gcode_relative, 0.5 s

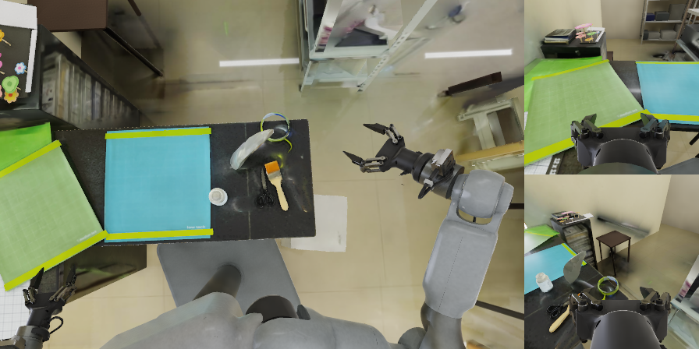R 294 -564 255, 71 42 -57, 50 -87 -2, 89. L 291 320 110, 77 -23 -59, -28 -96 1, 89. Camera 201 -270 1088, 12 -5 -99, -38 -92 0

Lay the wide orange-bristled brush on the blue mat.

T1 G91 G1 X-2.8 Y46.2 Z-32.9 A-0.2 B2.4 C-7.2 S71.8
